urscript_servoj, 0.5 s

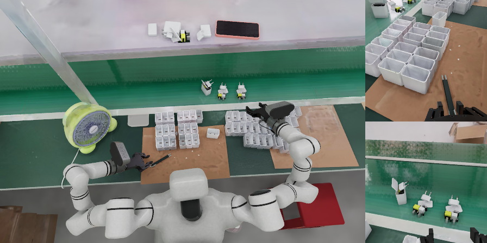R joints 15 83 -50 -118 -114 -93 182, 434 -322 153, 79 22 -57, 26 -97 -2, 62. L joints -2 -90 51 127 79 109 -146, 232 181 64, 31 -64 -71, -90 -43 -1, 27. Camera -28 27 1038, 42 -1 -91, -5 -100 -1
servoj([0.2679, 1.4499, -0.8663, -2.0564, -1.9898, -1.6190, 3.1811]) # right
rq_move(0) # right
servoj([-0.0262, -1.5698, 0.8937, 2.2096, 1.3729, 1.9006, -2.5498]) # left
rq_move(143) # left

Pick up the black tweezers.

servoj([0.0242, -1.5724, 0.9623, 2.2043, 1.3823, 1.8634, -2.4670]) # left
rq_move(148) # left
